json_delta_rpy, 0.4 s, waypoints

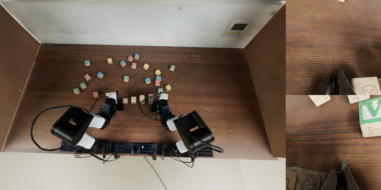R 306 -108 22, 74 31 -60, 9 -92 -37, 8. L 304 119 19, 75 -27 -61, -4 -93 36, 9. Camera -9 -43 933, 36 2 -93, 4 -100 0

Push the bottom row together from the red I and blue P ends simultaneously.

{"right": {"position": {"x": -0.8, "y": 14.1, "z": -0.8}, "rotation": {"roll": -0.1, "pitch": 0.3, "yaw": -0.2}}, "left": {"position": {"x": 0.0, "y": -13.2, "z": -0.4}, "rotation": {"roll": 0.0, "pitch": 0.1, "yaw": 0.3}, "grip": 0.07}}
